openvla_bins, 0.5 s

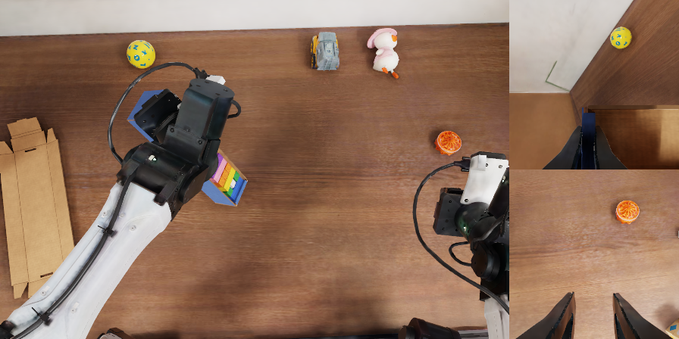R 333 44 733, 7 -33 94, 99 10 -4, 29. L -156 -106 699, -44 -53 72, 47 55 69, 8. Camera 896, 0 -37 -93

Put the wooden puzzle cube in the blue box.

128 128 129 127 128 128 77 201 157 121 126 144 143 0
